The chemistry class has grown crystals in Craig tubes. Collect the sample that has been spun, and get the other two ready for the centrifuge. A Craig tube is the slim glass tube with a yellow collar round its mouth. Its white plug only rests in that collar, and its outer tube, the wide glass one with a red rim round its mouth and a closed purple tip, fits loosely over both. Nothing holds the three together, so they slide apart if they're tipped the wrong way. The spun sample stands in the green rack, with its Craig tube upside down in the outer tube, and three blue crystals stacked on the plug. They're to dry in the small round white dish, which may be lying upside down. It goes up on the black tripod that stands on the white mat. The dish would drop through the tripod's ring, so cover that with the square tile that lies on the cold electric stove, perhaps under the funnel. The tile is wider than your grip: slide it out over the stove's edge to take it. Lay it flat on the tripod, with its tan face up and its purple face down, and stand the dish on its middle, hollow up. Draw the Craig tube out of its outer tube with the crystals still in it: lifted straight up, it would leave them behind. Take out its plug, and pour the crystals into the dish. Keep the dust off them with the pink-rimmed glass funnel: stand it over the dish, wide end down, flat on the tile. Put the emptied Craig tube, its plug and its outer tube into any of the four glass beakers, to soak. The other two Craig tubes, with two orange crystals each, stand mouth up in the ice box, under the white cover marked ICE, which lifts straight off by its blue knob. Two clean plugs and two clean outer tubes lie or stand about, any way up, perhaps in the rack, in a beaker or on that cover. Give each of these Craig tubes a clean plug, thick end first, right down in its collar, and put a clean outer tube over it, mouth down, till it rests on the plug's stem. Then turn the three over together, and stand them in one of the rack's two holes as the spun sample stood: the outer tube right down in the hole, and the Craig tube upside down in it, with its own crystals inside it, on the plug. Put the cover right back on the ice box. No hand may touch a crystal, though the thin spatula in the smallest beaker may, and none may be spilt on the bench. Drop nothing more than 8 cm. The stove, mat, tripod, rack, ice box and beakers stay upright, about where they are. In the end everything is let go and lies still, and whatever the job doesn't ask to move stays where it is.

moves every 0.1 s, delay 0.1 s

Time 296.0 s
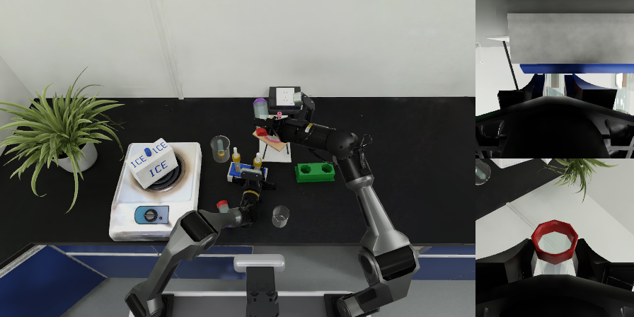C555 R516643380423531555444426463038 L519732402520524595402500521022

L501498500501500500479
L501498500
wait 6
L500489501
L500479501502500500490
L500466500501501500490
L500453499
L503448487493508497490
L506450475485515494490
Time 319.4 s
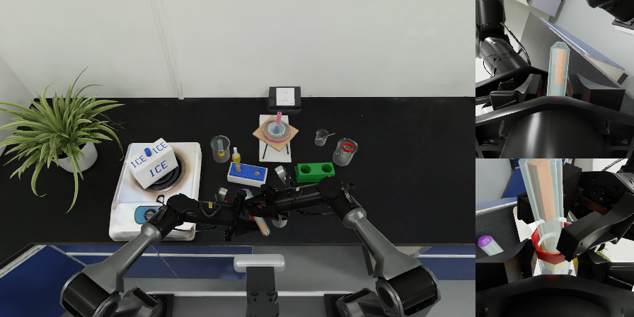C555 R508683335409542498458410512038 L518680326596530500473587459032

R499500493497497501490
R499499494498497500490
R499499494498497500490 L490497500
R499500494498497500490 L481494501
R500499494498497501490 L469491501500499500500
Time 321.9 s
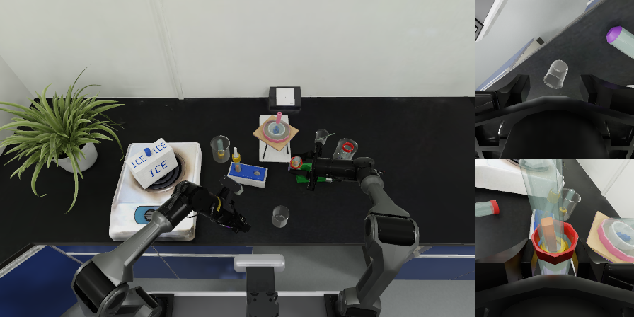C555 R549705389418541539529470591038 L502700334546588508434528569061

R527504532481519512490 L496505521526522517500
R521505525484516511490 L496504520525522517500
R516505518486514510490 L497503521524521516500
R509502509491509508490 L498501521524521515500
R504498503494505506490 L498500522524521515500
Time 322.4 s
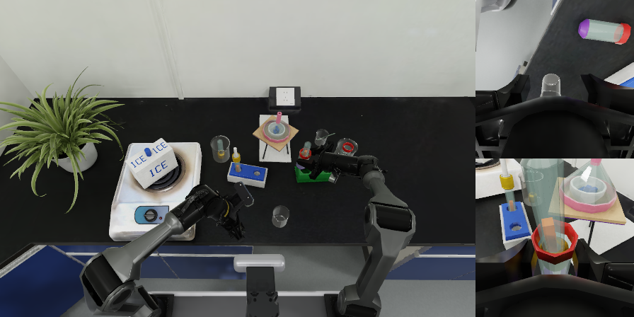C555 R559714403426543552556498582038 L499707337527595518457495590061

R501492498498501504490 L498500522524523516500
R499488495499499503490 L499501523524524517500
R498486493500498503490 L499502523524525518500
R498485493501497503490 L498503523523526518500
R498485493501497502490 L499503523522527518500
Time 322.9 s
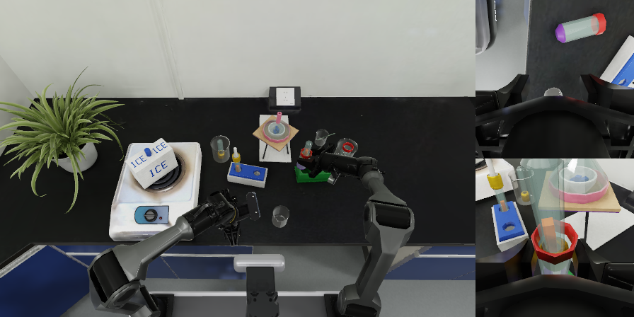C555 R560715404427543553559501581038 L498711339513595528486474596061

R498486493501497502490 L499502522522528519500
R497485492501497502490 L500501522521528520500
R497485492501497502490 L500500522521528520500
R497486492501497502490 L500500522520528520500
R497485492501497502490 L500500521519529521500
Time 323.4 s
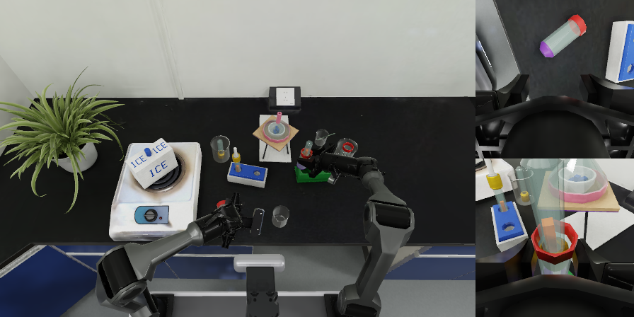C555 R560715404427543553559501580038 L496716342500592539526462589061

R497485492501497502490 L501501519517529521500
R497485492501497502490 L501502517515528521500
R497485492501497502490 L501503516514528522500
R497486492501497502490 L501504515513528522500
R497486493501497502490 L501504515512528522500
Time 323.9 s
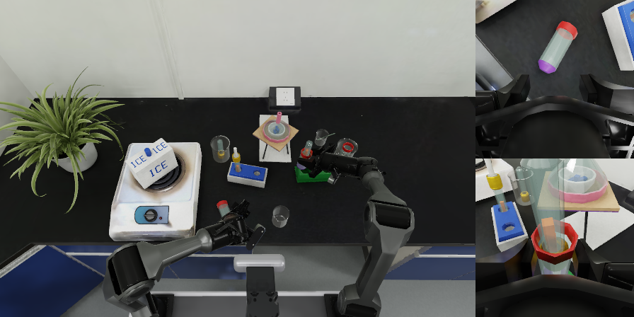C555 R560715404427542553559502580038 L494722344490587548562468572061

R497489494501497501490 L501504515511528522500
R498491495 L501504514511527523500
R498491495 L500504514510527524500
R498491496 L501504514509527524500
R498491496 L501503514509527524500
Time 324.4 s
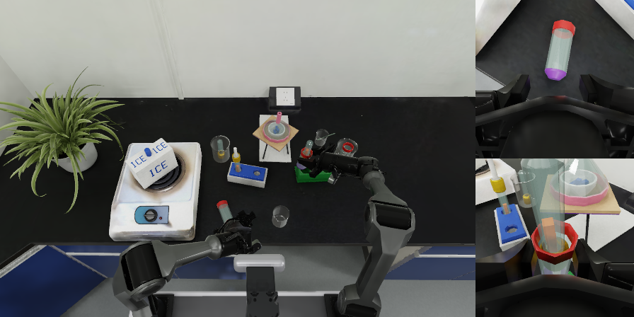C555 R560714403426542553559503581038 L493730344482582554586487549061

R498491495 L502497513509521517500
R498491495 L503492513508515510500
R498491496 L504488513508510505500
R498491496 L504486512508509504500
R498491495 L504486512508508503500
